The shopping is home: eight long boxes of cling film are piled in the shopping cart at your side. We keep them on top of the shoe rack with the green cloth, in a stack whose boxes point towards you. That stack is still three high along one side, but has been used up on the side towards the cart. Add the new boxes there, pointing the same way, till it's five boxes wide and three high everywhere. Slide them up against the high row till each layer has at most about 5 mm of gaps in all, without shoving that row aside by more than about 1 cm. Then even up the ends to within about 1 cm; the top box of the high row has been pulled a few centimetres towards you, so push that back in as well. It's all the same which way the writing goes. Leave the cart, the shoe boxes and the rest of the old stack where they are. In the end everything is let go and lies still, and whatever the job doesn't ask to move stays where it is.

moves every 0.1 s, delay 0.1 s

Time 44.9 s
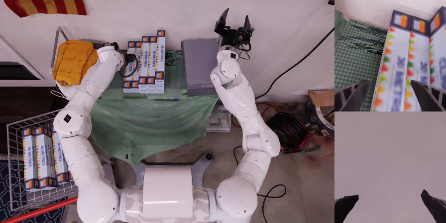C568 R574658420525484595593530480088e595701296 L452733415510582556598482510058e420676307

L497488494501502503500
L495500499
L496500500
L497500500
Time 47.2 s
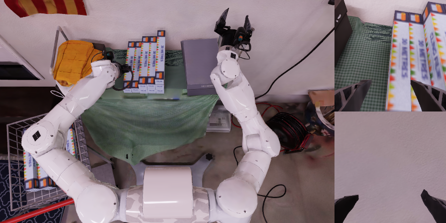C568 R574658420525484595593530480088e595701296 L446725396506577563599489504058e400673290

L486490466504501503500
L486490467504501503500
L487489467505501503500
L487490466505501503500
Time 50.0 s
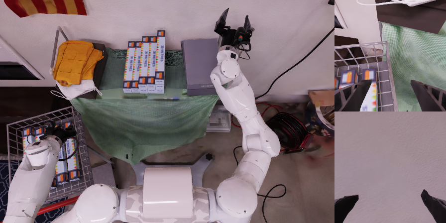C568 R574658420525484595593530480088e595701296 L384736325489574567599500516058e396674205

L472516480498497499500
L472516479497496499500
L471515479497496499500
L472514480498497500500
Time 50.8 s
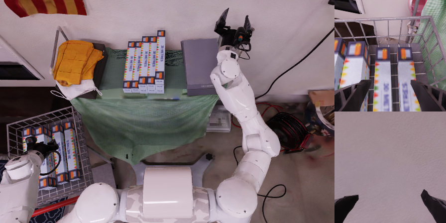C568 R574658420525484595593530480088e595701296 L361748309484577561597500525058e398671201

L473517481498497500500
L477517482498498499500
L486511489
L490512493
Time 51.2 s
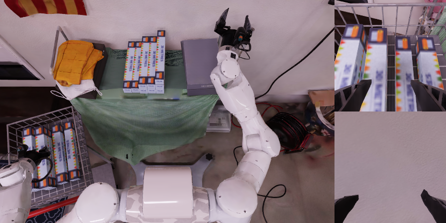C568 R574658420525484595593530480088e595701296 L351753302482578560596500529058e398671201

L491513494
L492513493
L494511495
L496509497499500500500
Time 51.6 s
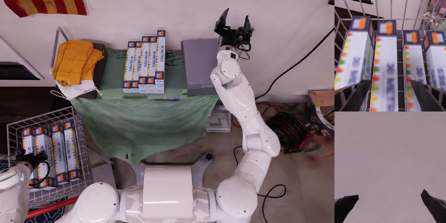C568 R574658420525484595593530480088e595701296 L347758300482578560596500529058e397671202

L497507498
L497505499
L496505499
L497505499
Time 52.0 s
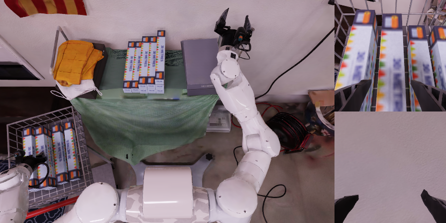C568 R574658420525484595593530480088e595701296 L345760298482579559596501529058e397671203

L498505499
L500503501
L502501502
L502500503
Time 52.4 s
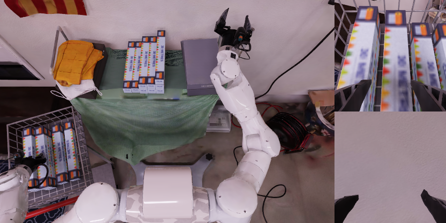C568 R574658420525484595593530480088e595701296 L344762297482579558596501529058e396672204

L502500502
L502500502
L502500502
L502500502
L502500502
L502500502
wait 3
L501507500
L501513500
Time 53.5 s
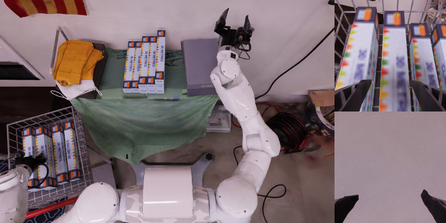C568 R574658420525484595593530480088e595701296 L345762298482579559596500528058e396672204

L500514499
L499511500
L498509500
L498508499
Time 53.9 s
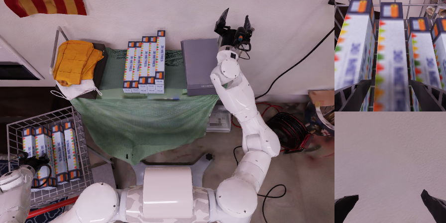C568 R574658420525484595593530480088e595701296 L346767298483579559596499528058e395673206

L498508499
L498508499
L498507500
L497504500
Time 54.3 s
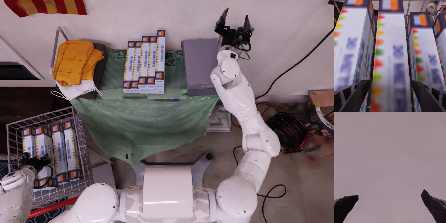C568 R574658420525484595593530480088e595701296 L346770298483579559596499528058e394674207

L497501500
L497500499
L498500499
L498500499
L498500499
L497500499
L497500499
hold
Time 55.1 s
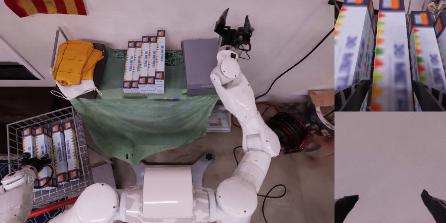C568 R574658420525484595593530480088e595701296 L346771298483579559596500528058e394674207

hold
hold
L499500500500500500460
L500500500500500500460
L500500500500500500460
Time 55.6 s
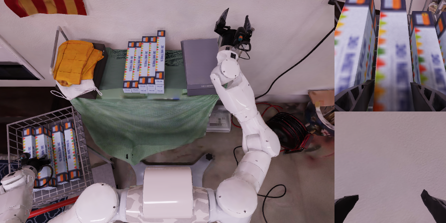C568 R574658420525484595593530480088e595701296 L345771298482579559596500528038e394674207

L501500500500500500464
L501500500500500500465
L501500500500500500465
L500500500500500500465
L501495500
L501489500
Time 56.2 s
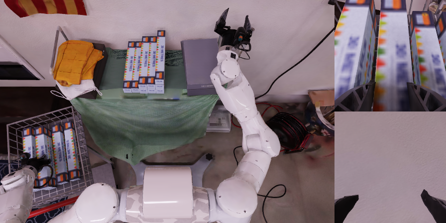C568 R574658420525484595593530480088e595701296 L346770298483579559596500528037e395673206

L500466500
L499448499
L506439502502502500490
L512440502503503500490
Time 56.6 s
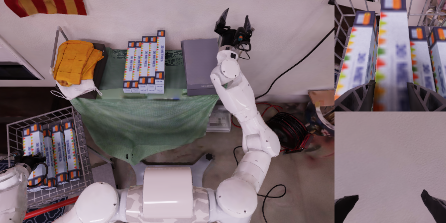C568 R574658420525484595593530480088e595701296 L346753299483579559596500528037e398670202

L527448508505506500490
L539456512506508501490
L548463514507510501490
L548464514508510501490
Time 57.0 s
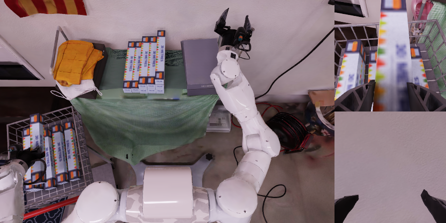C568 R574658420525484595593530480088e595701296 L360735304489574567598499518037e404666195

L548465514508510501490
L548464516508510501490
L549464516508511501490
L549464516508511501490
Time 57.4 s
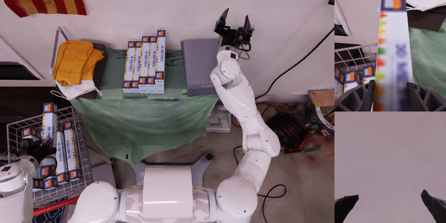C568 R574658420525484595593530480088e595701296 L379721310497566575600500504037e409665190

L529478509505506500490
L510492502
Le501495500
Le500495501
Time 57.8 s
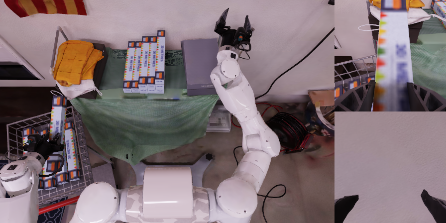C568 R574658420525484595593530480088e595701296 L387716313501563578600500499037e411666189

hold
hold
hold
hold
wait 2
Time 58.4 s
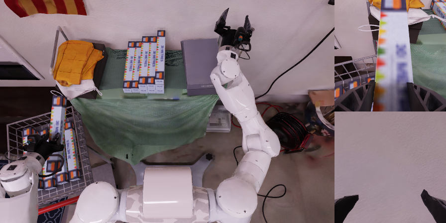C568 R574658420525484595593530480088e595701296 L387716312501563578600500499037e411665189

hold
L508498507
L515497514
L522495522
L526494525
